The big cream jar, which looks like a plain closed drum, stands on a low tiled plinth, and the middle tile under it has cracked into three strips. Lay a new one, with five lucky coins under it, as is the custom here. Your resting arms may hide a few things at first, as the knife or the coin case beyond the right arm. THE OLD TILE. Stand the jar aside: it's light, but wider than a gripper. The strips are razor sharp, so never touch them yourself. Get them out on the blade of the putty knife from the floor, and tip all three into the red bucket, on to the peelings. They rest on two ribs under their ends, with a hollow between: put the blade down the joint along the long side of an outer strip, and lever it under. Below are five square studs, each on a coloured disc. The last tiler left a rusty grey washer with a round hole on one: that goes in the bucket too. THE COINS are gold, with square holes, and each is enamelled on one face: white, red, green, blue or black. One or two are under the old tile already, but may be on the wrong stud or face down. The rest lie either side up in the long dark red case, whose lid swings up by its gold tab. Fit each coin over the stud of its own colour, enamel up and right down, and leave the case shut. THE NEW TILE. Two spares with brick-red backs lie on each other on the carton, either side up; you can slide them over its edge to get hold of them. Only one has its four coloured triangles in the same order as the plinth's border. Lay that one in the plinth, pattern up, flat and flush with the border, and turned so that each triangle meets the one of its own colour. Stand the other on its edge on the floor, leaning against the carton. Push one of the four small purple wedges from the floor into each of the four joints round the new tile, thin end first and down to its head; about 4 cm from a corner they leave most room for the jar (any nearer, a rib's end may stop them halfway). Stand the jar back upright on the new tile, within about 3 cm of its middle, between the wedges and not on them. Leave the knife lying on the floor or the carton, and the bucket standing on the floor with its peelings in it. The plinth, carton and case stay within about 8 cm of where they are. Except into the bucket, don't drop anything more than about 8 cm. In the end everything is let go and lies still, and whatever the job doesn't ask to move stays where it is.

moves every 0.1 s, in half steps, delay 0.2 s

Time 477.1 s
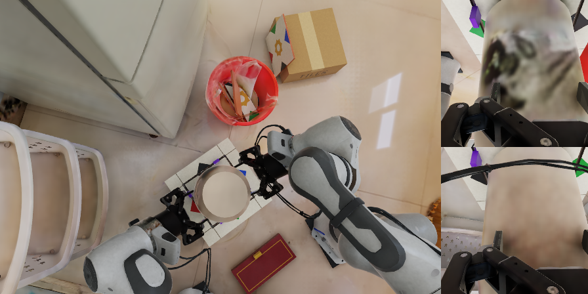C582 R525711250439572466549500413087e620615177 L498711235561572534451500587085e495611112

R495502496 L510500503
R498502499 L507500501
R504500501 L500500497
R509498505 L495500493
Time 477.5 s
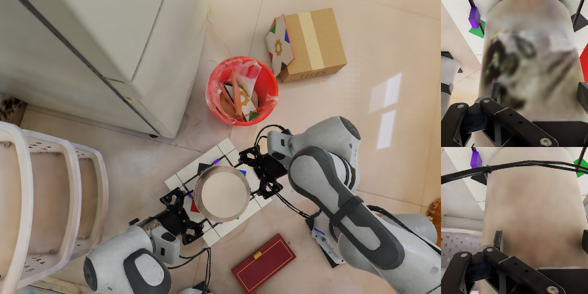C582 R526712250439571465549500413087e619615178 L498712235561571534451500587084e494611113

R520494514 L482498488
R527492517 L470494483
R534482518 L464482478e518508481
R537474518 L462474477e521508481
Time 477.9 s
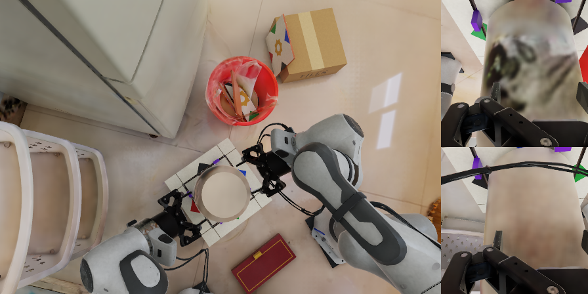C582 R529712252439571465549500413087e619615178 L495712233562571534451501587084e495611112

R528454513 L471458484
R516442508 L482446490
R505436504 L493440496
R503442500 L495444496
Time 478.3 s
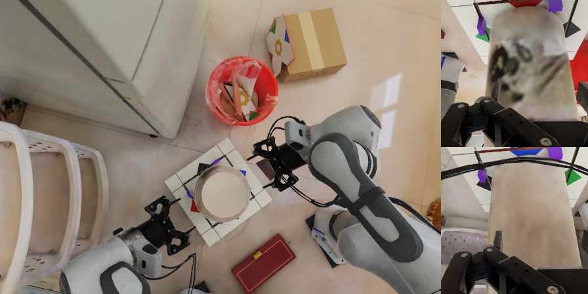C582 R536704256438571465550500413087e620616175 L489704229562571534451500587084e498613108

R501466498 L498468499
R500488500 L500490500
hold
hold
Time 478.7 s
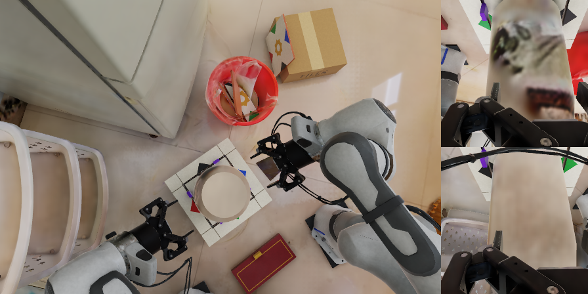C582 R536696256439571465550500413087e621618172 L488696229562571534451501587084e500615105

hold
hold
hold
hold
hold
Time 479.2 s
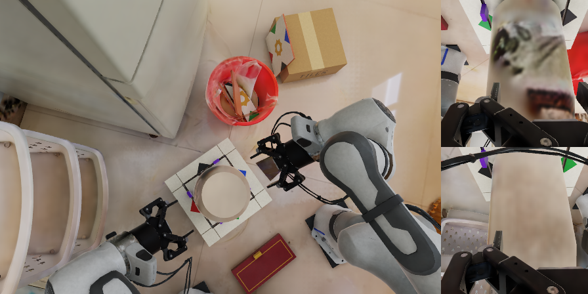C582 R536696256439571465550500413087e621617172 L488696229562571534451500587084e500615105

hold
hold
hold
hold
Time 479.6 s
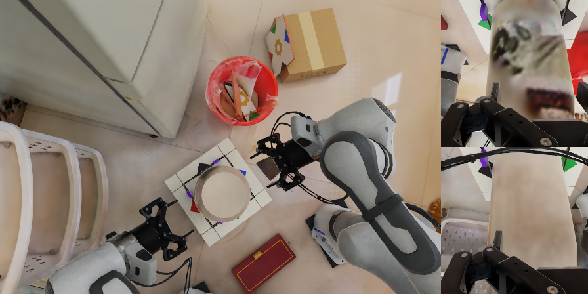C582 R536696256439571465550500413087e621617172 L488696229562571534451500587084e500615105

hold
hold
hold
hold
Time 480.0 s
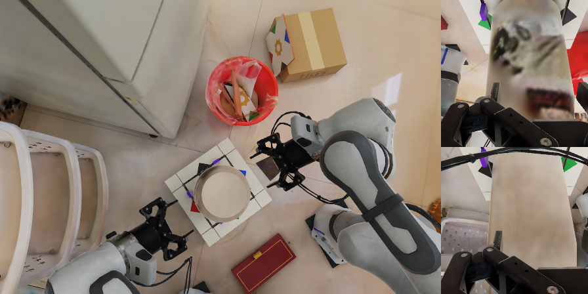C582 R536696256439571465550500413087e621617172 L488696229562571534451500587084e500614105

hold
hold
hold
hold
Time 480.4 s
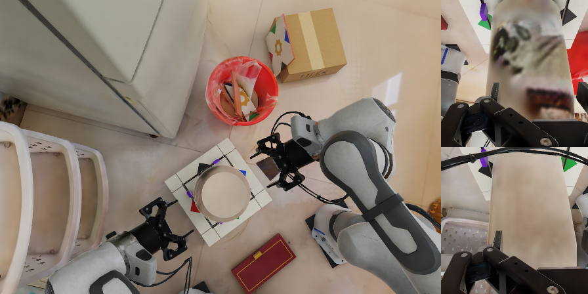C582 R536696256439571465550500413087e621617173 L488696229562571534451500587084e500614105

done
